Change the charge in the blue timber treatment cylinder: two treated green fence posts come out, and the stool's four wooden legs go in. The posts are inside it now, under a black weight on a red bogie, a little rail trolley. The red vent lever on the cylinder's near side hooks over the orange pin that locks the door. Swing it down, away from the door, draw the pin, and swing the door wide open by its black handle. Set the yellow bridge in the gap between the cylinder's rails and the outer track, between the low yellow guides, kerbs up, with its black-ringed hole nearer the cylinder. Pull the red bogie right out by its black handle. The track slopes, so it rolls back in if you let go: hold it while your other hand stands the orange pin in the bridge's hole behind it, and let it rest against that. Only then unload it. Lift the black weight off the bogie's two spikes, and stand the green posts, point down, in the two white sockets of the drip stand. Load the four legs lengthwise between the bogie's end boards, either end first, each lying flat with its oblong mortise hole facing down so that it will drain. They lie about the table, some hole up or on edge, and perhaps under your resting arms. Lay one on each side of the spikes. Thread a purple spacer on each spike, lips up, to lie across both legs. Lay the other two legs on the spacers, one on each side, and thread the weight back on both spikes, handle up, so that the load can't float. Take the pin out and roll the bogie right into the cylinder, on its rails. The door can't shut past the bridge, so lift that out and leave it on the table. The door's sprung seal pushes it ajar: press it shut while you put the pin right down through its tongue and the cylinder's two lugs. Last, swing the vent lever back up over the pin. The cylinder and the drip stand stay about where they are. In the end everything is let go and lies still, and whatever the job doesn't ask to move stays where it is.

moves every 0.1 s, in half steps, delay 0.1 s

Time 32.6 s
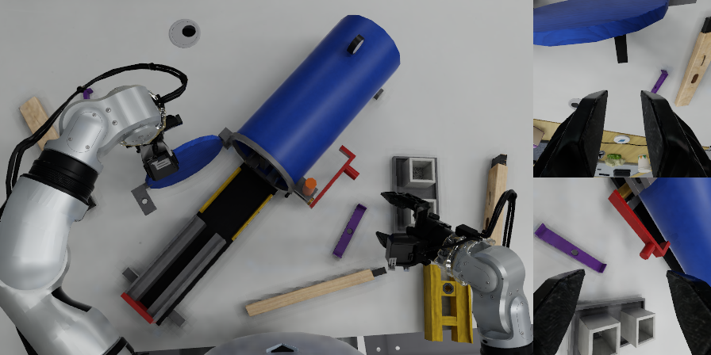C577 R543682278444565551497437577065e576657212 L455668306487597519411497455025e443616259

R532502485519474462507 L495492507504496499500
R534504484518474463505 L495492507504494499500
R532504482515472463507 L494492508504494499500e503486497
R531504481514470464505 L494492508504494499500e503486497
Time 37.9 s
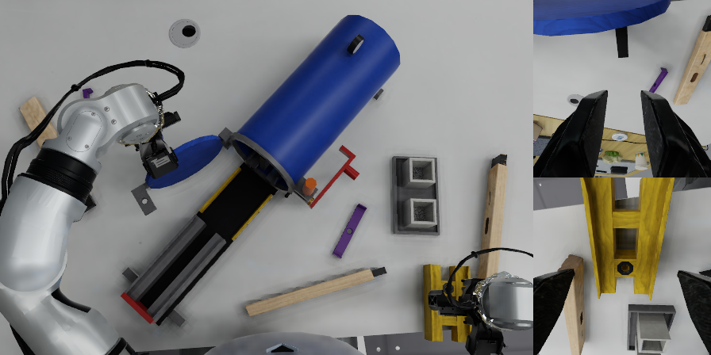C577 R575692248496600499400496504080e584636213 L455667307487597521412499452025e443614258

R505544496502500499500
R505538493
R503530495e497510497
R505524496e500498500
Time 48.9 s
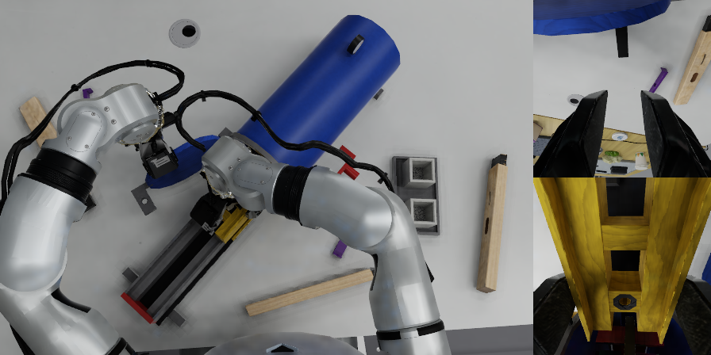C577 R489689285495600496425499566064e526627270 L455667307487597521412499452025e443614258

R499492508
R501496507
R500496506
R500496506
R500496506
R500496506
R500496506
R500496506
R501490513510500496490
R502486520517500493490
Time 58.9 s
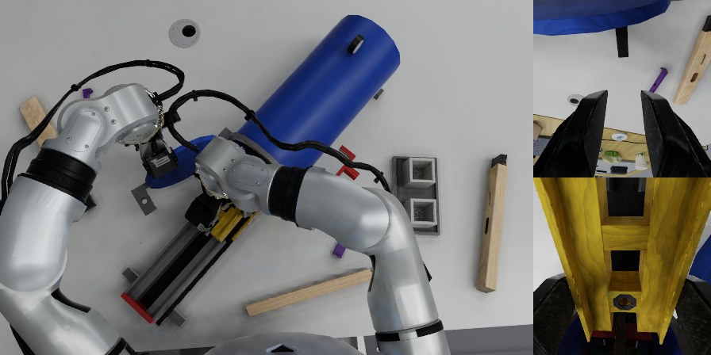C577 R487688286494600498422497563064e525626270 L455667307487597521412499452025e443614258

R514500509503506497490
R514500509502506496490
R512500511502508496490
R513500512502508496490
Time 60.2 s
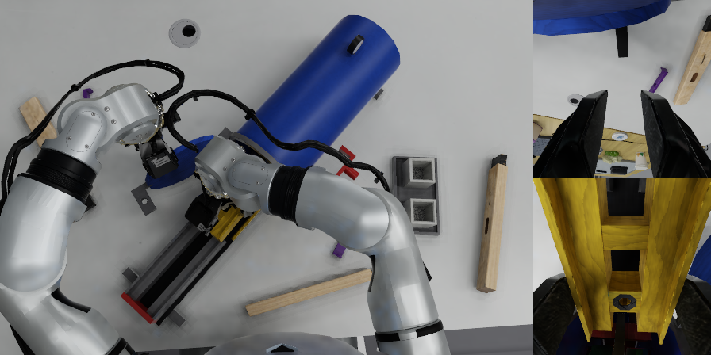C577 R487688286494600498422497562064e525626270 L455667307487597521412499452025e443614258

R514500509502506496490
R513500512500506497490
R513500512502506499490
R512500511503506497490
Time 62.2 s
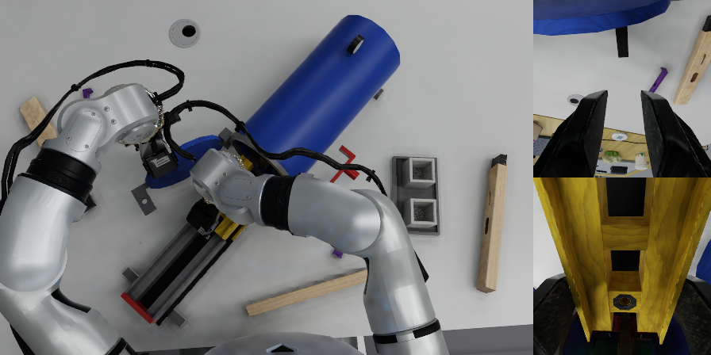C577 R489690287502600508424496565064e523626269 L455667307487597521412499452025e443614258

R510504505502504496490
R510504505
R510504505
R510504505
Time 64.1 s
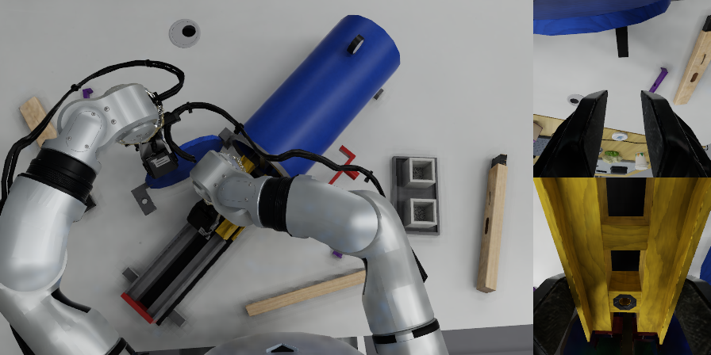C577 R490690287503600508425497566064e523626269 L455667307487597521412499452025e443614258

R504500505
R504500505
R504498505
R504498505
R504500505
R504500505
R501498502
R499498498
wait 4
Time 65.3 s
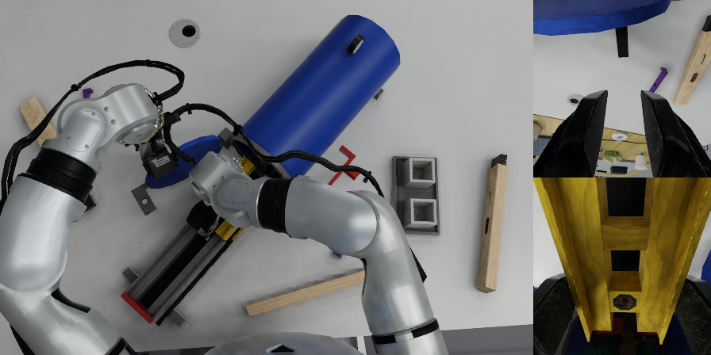C577 R490690286504600508425497566064e522626269 L455667307487597521412499452025e443614258

R497498497
R496498495
R496498495
R496498495
R496498495
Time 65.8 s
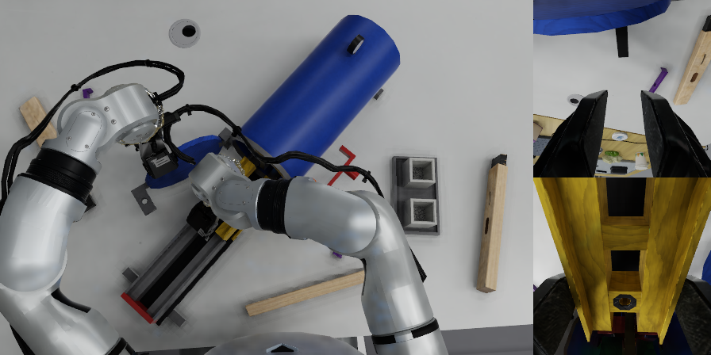C577 R490690286504600509426497567064e522626269 L455667307487597521412499452025e443614258

R495500497
R495500497
R496500498
R495500497
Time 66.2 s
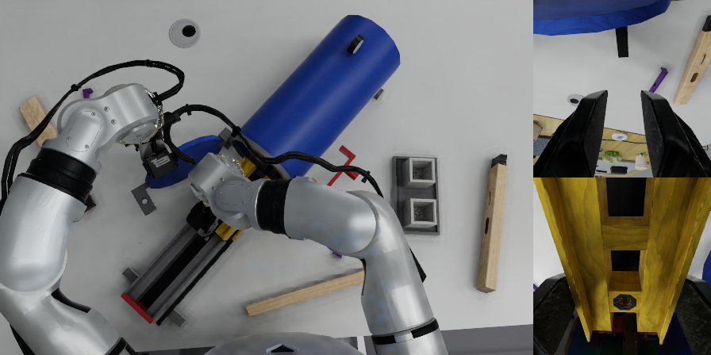C577 R490690286504600509426497567064e522626269 L455667307487597521412499452025e443614258

R495500497
R496500495
R496500495
R496500495
R496500498
R496500498
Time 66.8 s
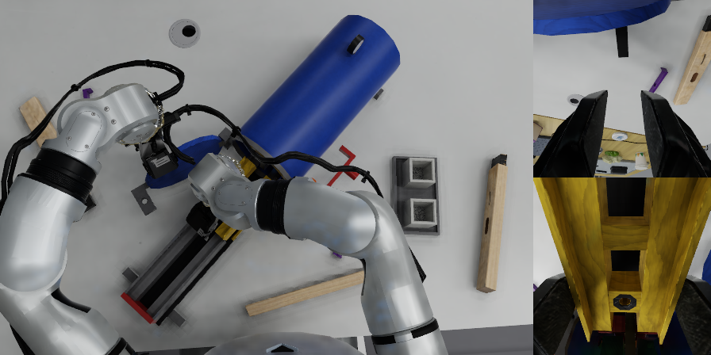C577 R490690286504599509426497567064e523626269 L455667307487597521412499452025e443614258

R495500497
R496500495
R496500495
R496500495
R496500498
R496500498
R497500497
R497500497
R497500497
R496500498
R497500497
R497500497
R493502498491496508490
R491506502483494515490
R493510501482494516490
R494512500485496513490
R496518498491498508490
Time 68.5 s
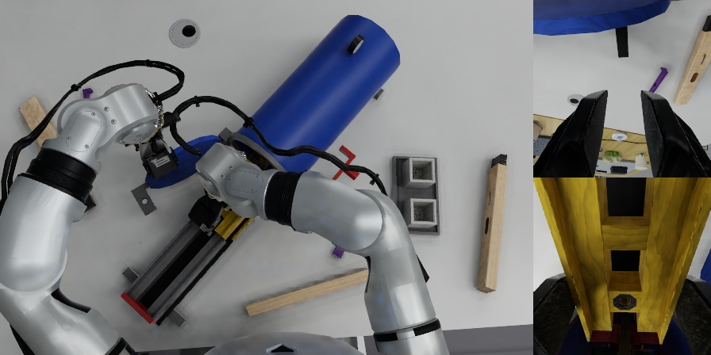C577 R489692287497600501424497565064e524628270 L455667307487597521412499452025e443614258

R499526498494500505490
R499520498
R500520497
R500520497
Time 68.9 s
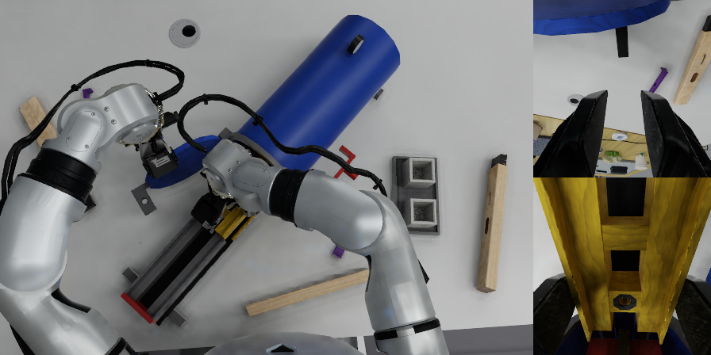C577 R489695287495600499425497566064e525631270 L455667307487597521412499452025e443614258

R500522497
R500516497
R500516497
R500520497
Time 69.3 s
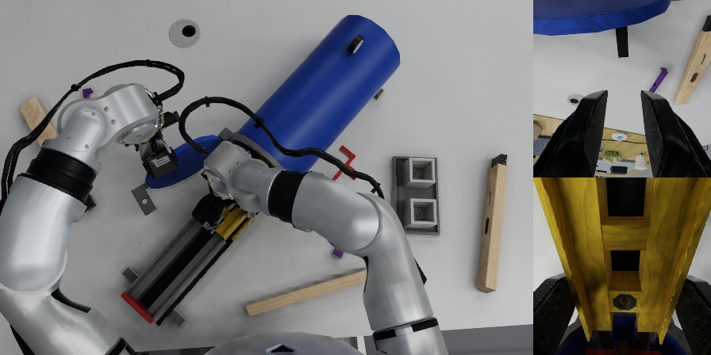C577 R489697287494600499425497566064e524632269 L455667307487597521412499452025e443614258

R502522496
R502516496
R500510497
R499508498
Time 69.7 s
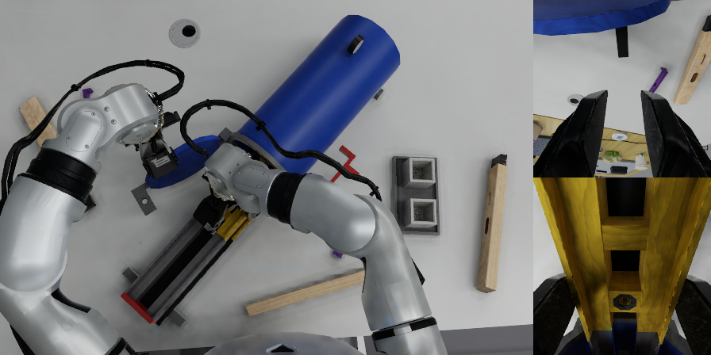C577 R489699287495600498425498566064e524634269 L455667307487597521412499452025e443614258

R499508498
R499508498
R499508498
R499508498
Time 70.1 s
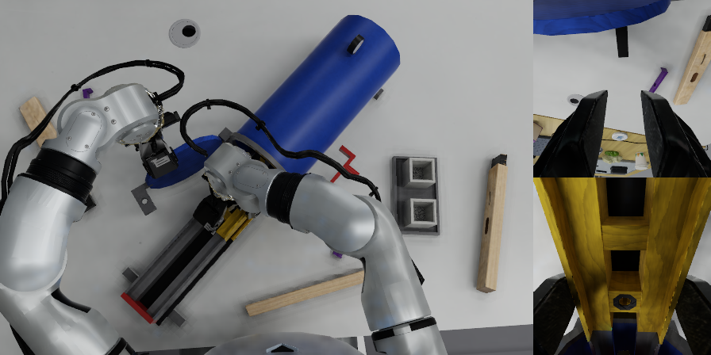C577 R489699287495600498425498566064e524634269 L455667307487597521412499452025e443614258

R499508498
R499508498
R499504498
R499504498
R499504498500500500514
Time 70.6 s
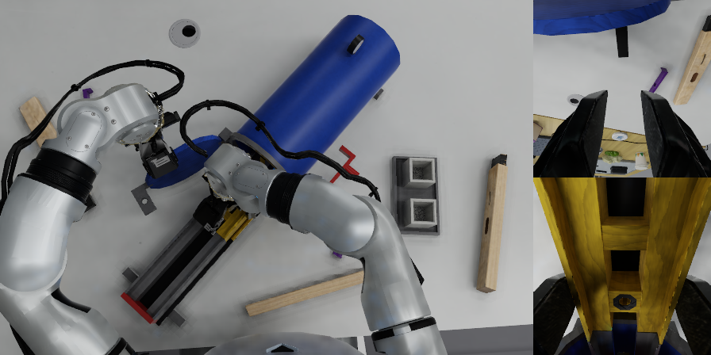C577 R489699287495600498424498565064e523634269 L455667307487597521412499452025e443614258

R499504498500500500512
R502504499500500500508
R506504500
R506504500
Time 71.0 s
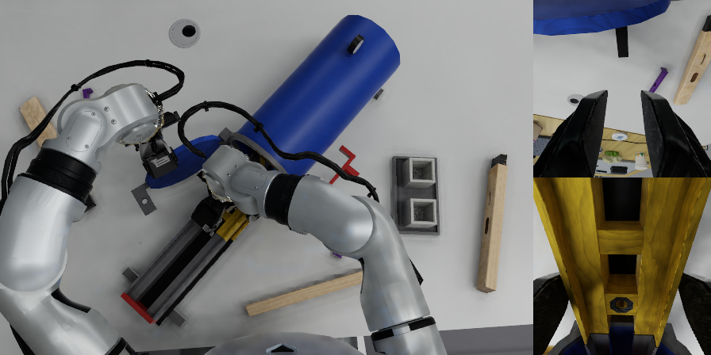C577 R488700287494600498424496565075e523634269 L455667307487597521412499452025e443614258

R508502501
R508472501 L503488500499492490500
R508442501 L504476499498484480500
R504432499 L507470499499482477500
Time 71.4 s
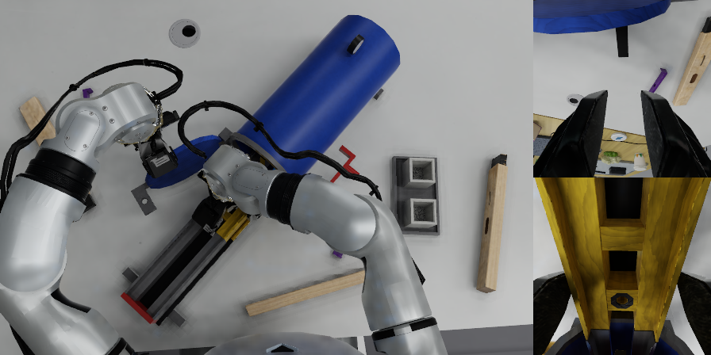C577 R488695288494600500424496564075e525631269 L455666307490598520414502449025e443614258

R512432492496496498491 L510474496497480476500
R523430493499490498491 L513478497499480474500
R527432495499488498495 L511480498500478476500
R535438491499482498481 L513486497499480477500
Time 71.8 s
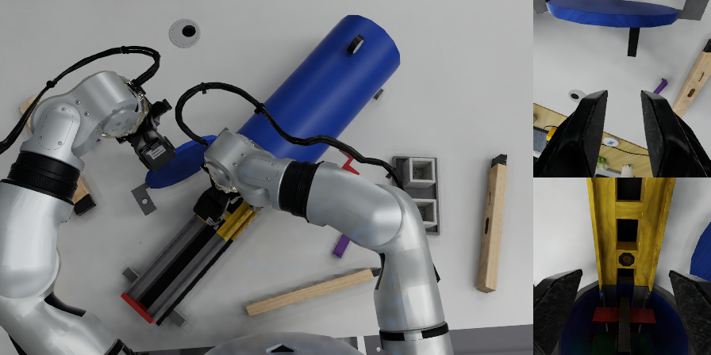C577 R492683288495600501421496561067e530622270 L456662307502598519423513438025e442614257

R543440491500476497481 L517490495499482477500
R553436493502472499490 L520490496497482476500
R536456492502478499500 L514496495498486483500
R539458493502476499482 L517498493497486481500
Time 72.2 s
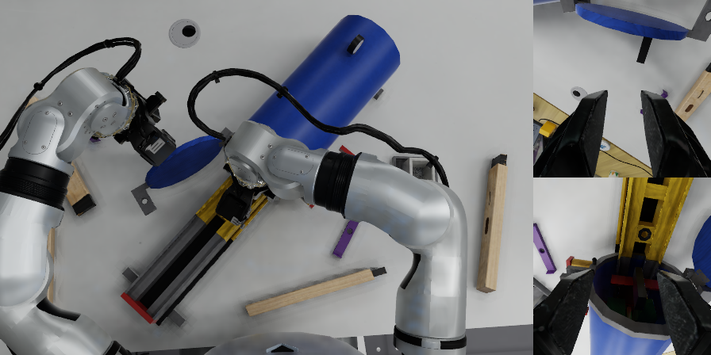C577 R500673288496600501414496551048e538615270 L459660306511598519432521430025e440613255

R547454496503472497482 L520498493497482479500e492492488
R555446499506470498491e550456478 L523498493497480476500e492492488
R558452497506466498500e550458472 L523502490496478474500
R568458493503464497500 L525506489496476471500
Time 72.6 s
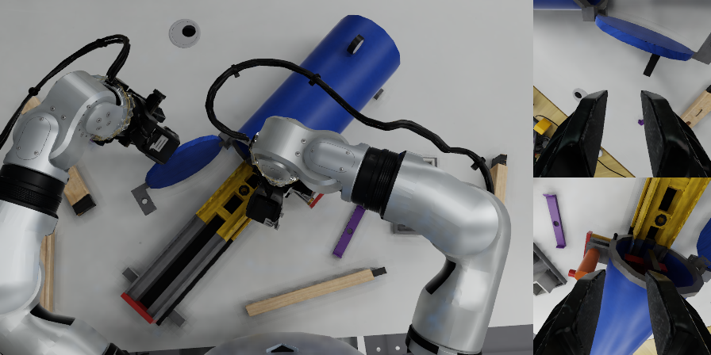C577 R509663289497600505406495535030e547609267 L462659305521596520443529423025e438612253

R559472491500470497500 L526504490497480476500
R540504494500476497500 L530506489496478474500
R527532500502482496500 L536506490496476469500
R518530503502492499500e506500498 L541508486495470464500
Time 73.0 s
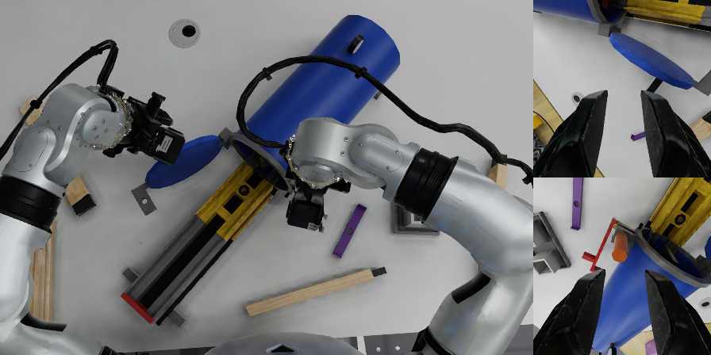C577 R517663288496600504402495520030e553607264 L466660303533592523460535415025e436613250

R510514502e499492496 L543508486497470463500
R507504502 L545512484497470463500
R504502499 L546514486498470464500
L546514486496470466500
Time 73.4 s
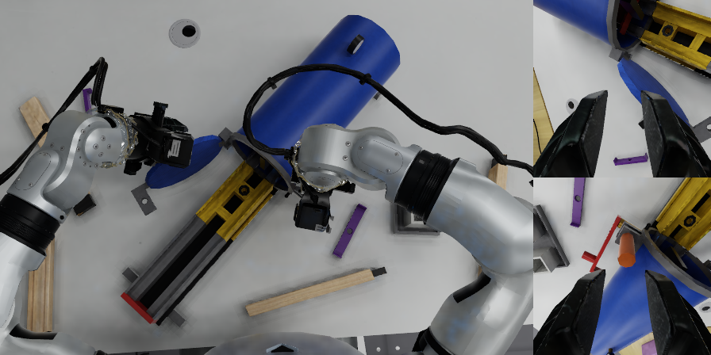C577 R518665289497600506402496518030e553607264 L474661301547583529486540410025e433614247

L545514484495470464500
L544516483495470464500
L542516484497470463500
L543518486498470464500
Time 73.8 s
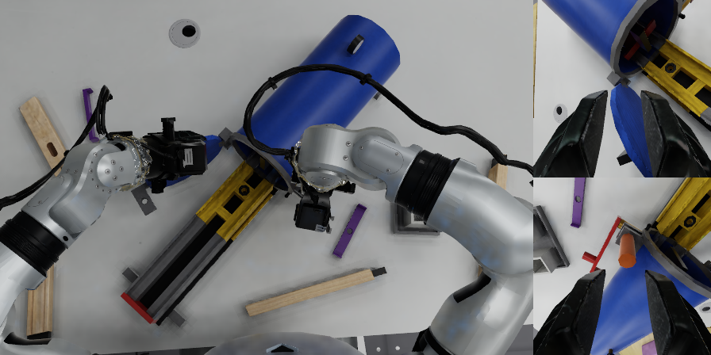C577 R518665288497600505402496518030e553606264 L481664299557573538511538408025e431616245

Re495490497 L542518487498470464500
Re495488497 L539518487498470464500
L536518487497470463500
R500504500 L535516488498470462500
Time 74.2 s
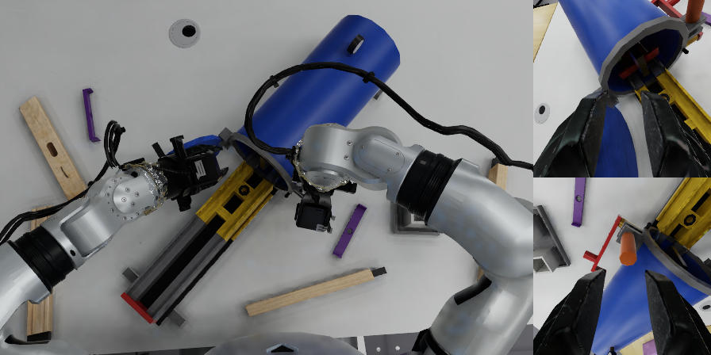C577 R519664288497600505402496519030e553605263 L487669297562561549537532413025e429620244

L533516489499470463500
L532518491499472463500
L529520490498472464500
L522522491498472464500
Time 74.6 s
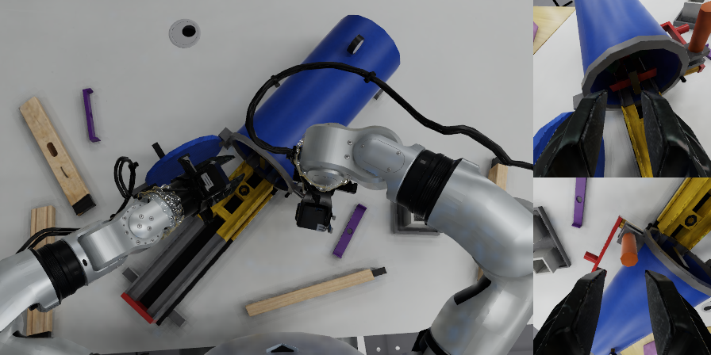C577 R519664288497600505402496519030e553605263 L492672296564548560558521421025e429626244

L517522493498474467500
L512514495499480474500
L507510499500486482500
L506512498501490486500
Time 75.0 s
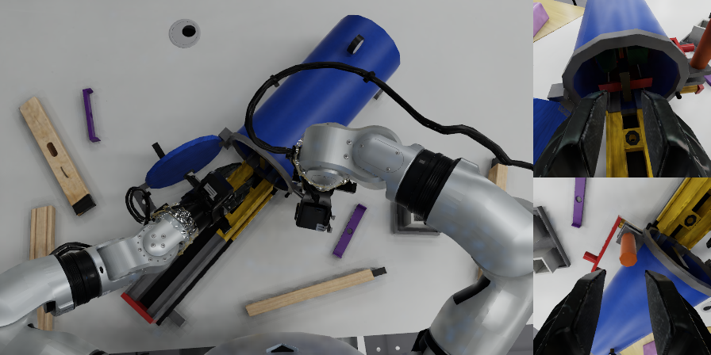C577 R518664289497600505402496519030e553605263 L494676296562540568571509430025e430633245

L506516495499490487500
L503516495501490489500
L503514495501490489500e502532490
L505514493501492489500
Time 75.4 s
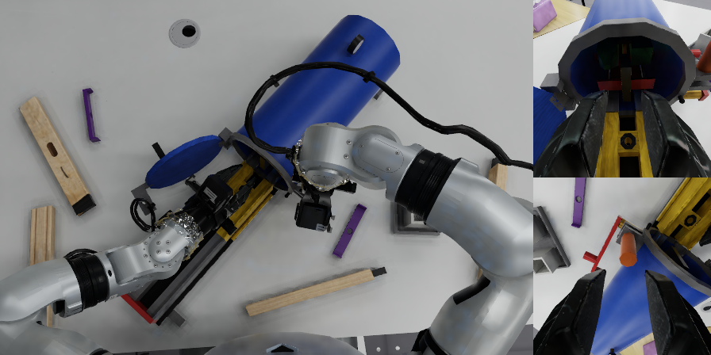C577 R518665289497600505402496519030e553605263 L494679296559536572576504436025e430637245

L506502498502496490500
L506494500503500495500
L505496496
L505498493
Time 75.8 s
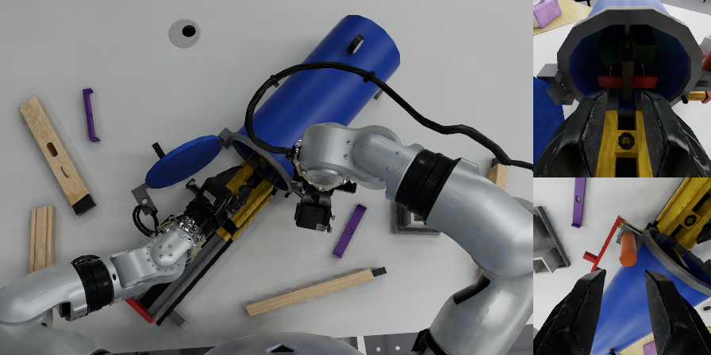C577 R518665289497600505402496519030e553605263 L494680297558534574578502438025e430640244

L505498493
L505498493
L505498493
L505498493
L505498493
L505498493
L505498493
L505498493
L505500493
L503500497
hold
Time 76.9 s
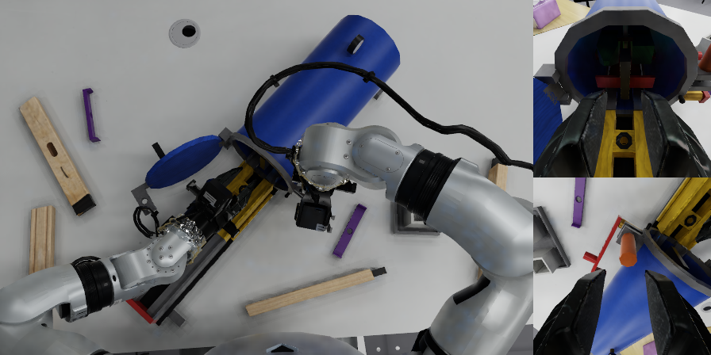C577 R518665289497600505402496519030e553605263 L494680296559534574578502437025e430641243

hold
Le496522480
Le496544459
L501494502e499558448
L504480510507502502500e507558451
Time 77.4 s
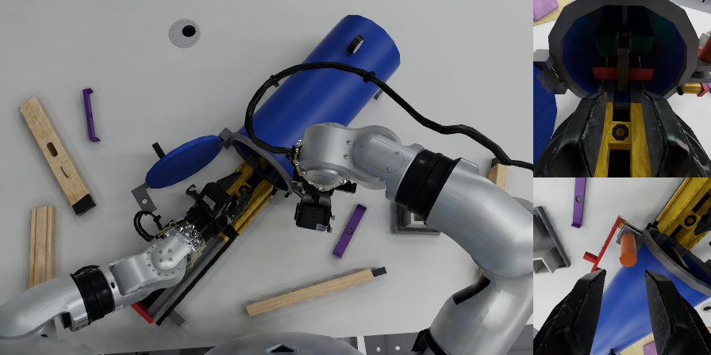C577 R518665289497600505402496519030e553605263 L494682294559535573578498438025e430647238

L501480513508500503500e514558456
L498482513508500503500e522558459
L498486510507500502500e529556461
L495488507e536556463
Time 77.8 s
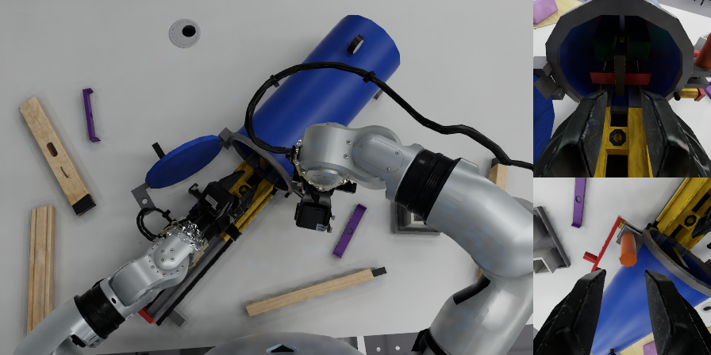C577 R518665289497600505402496519030e553605263 L495681295559533573578499438025e434658229

L494492505e545554466
L493494504e550550469
L494496502e545538479
L494498500
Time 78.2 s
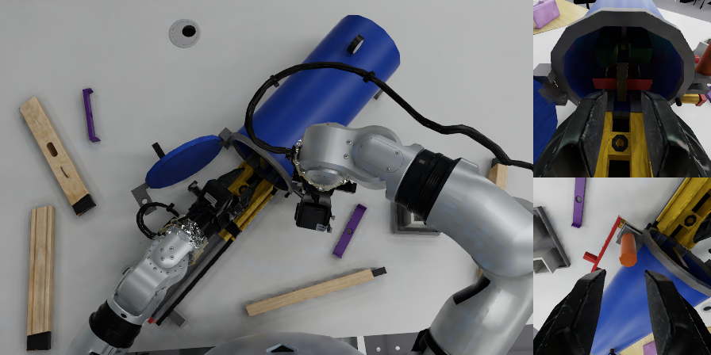C577 R518665289497600505402496519030e553605263 L494679296559532574578500438025e441666224

hold
L503502495
L508502493
L509502492
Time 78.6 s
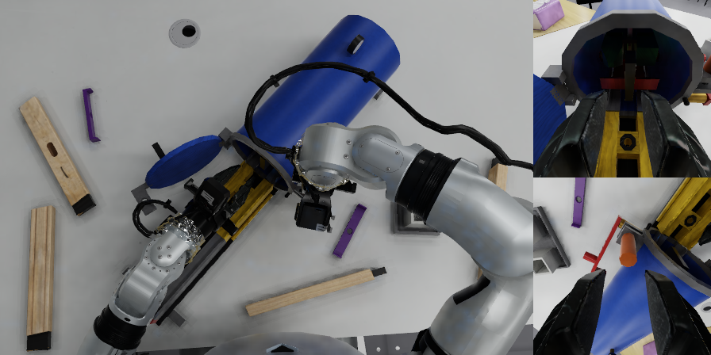C577 R518665289497600505402496519030e553605263 L493679297558533575579502438025e443668223

L509502492
L509502492
L509502492
L509502492
L508502493
L505502496
hold
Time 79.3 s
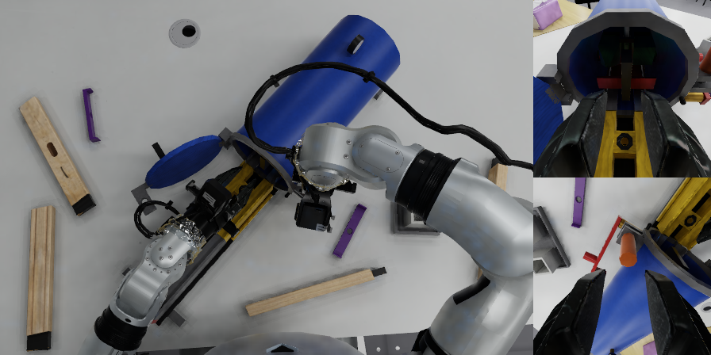C577 R518665289497600505402496519030e553605263 L494679296558533574578501438025e443668223

hold
R500514503
R498526504
R498530507
R499522508
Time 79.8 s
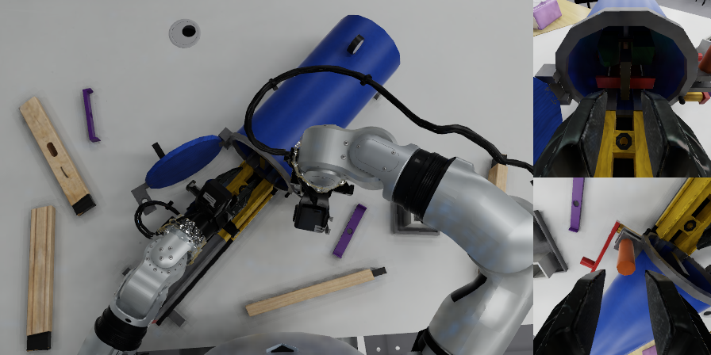C577 R518668288496600503402495518030e552606264 L494680296559533574578501438025e443668223

R501518507
R501516507
R502516506
R502516506
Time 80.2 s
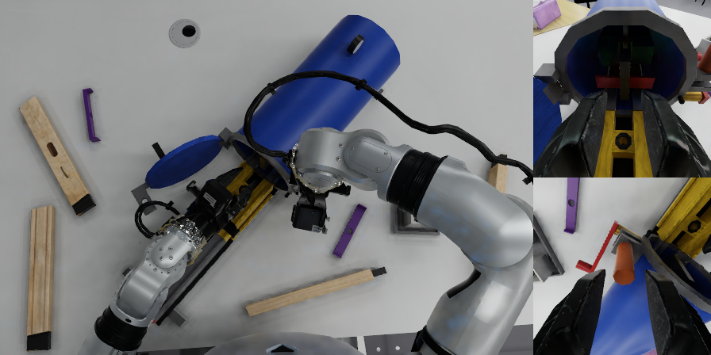C577 R517671289496600503402495519030e552608265 L494680296559533574578501438025e443668223

R502516506
R501512504
R503506503
R503502503
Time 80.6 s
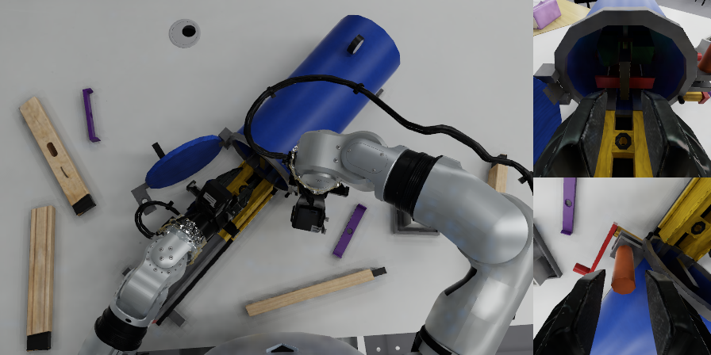C577 R517674289496600504402495519030e551609266 L494680296559533574578501438025e443668223

R503502503502498499475
R503500503502498499475
R503500503502498499489
R501500502502500499490
